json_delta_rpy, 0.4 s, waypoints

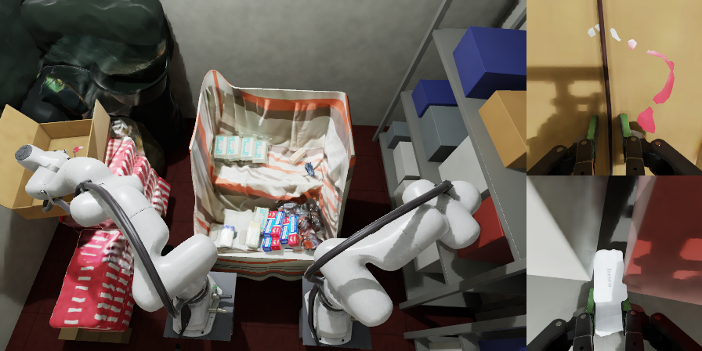R 405 -866 -104, 10 -68 -72, -99 -15 0, 29. L 452 923 -20, 14 5 -99, 32 -95 0, 28. Camera -193 -9 1240, 51 3 -86, 5 -100 0

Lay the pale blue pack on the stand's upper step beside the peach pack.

{"right": {"position": {"x": -6.9, "y": 35.4, "z": 20.7}, "rotation": {"roll": -0.3, "pitch": 0.2, "yaw": -0.4}, "grip": 0.00}, "left": {"position": {"x": 0.6, "y": -1.5, "z": 54.8}, "rotation": {"roll": -0.2, "pitch": -0.1, "yaw": -0.6}}}
